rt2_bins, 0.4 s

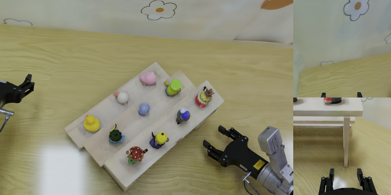R 359 -133 59, 70 56 -45, 62 -78 0, 51. L 464 340 174, 80 -20 -57, -26 -97 -3, 69. Camera 147 207 864, 36 -19 -91, -6 -98 18

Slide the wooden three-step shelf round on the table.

0 141 139 115 121 135 127 114 128 128 128 128 128 128 0
